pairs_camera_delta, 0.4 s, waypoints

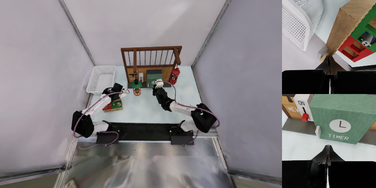R 117 -58 937, -22 -72 66, 97 -20 11, 0. L -277 29 931, -30 -1 95, 36 92 12, 0. Camera 961, -2 -50 -86

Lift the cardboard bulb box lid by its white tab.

R: position x=+0 y=+0 z=+0 rotation rx=+0.0 ry=+0.0 rz=+0.1 | L: position x=+7 y=-23 z=+16 rotation rx=+2.0 ry=+3.3 rz=-0.9
